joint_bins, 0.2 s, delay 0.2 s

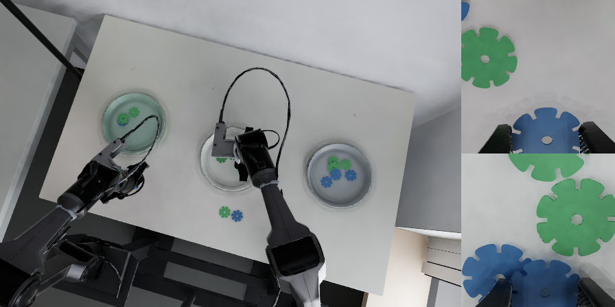R joints 34 133 -103 3 67 -66, 369 -26 18, -4 -1 -100, 99 16 -4, 31. L joints -12 81 -36 -3 43 -67, 211 247 46, 1 -2 -100, 85 -52 2, 32. Camera 224 -37 986, 15 6 -99, 29 -96 -1

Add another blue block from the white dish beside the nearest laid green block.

129 118 132 126 128 129 67 127 131 131 129 121 127 67
